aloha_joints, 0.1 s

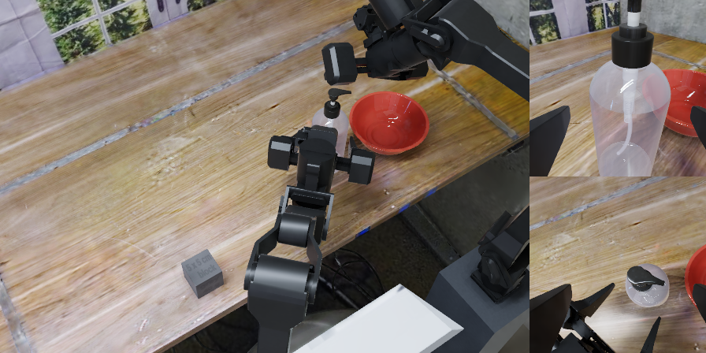R joints 14 83 90 -60 0 30, 357 -161 277, 60 15 -79, -17 -94 -30, 86. L joints -46 108 51 42 0 0, 359 -124 129, 67 -70 -25, -72 -69 1, 86. Camera -187 364 1021, 49 -31 -81, -55 -84 -1
[-0.808, 1.881, 0.893, 0.735, 0.004, -0.005, 1.00, 0.245, 1.442, 1.579, -1.045, 0.004, 0.517, 1.00]

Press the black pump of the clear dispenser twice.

[-0.806, 1.846, 0.875, 0.716, 0.007, -0.005, 1.00, 0.243, 1.434, 1.586, -1.056, 0.001, 0.514, 1.00]
